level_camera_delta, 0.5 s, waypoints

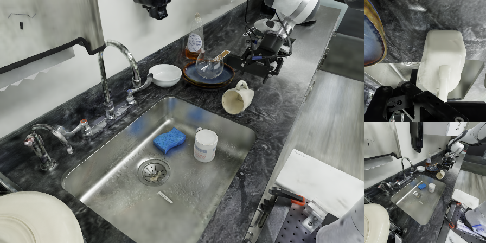R 288 454 792, -43 75 -51, 76 0 -64, 88. Camera 554, 3 65 76, 100 -5 0

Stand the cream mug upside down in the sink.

R481560476501502499499
